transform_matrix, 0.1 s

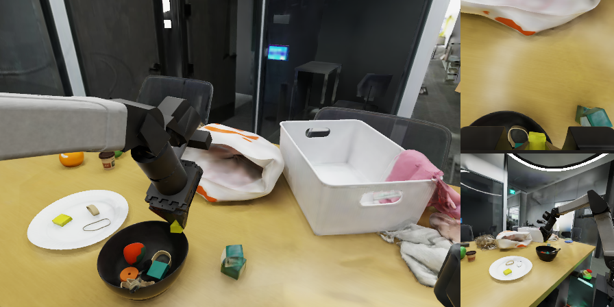R 433 -58 116, 48 2 -88, 5 -100 0, 17. Camera 90 -300 483, 83 32 -46, 37 -93 1
matrix: 0.877 0.046 0.479 0.433 0.042 -0.999 0.019 -0.058 0.479 0.003 -0.878 0.116; gripper: 0.017

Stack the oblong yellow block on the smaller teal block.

matrix: 0.849 -0.117 0.515 0.430 -0.090 -0.993 -0.078 -0.128 0.521 0.019 -0.853 0.122; gripper: 0.000
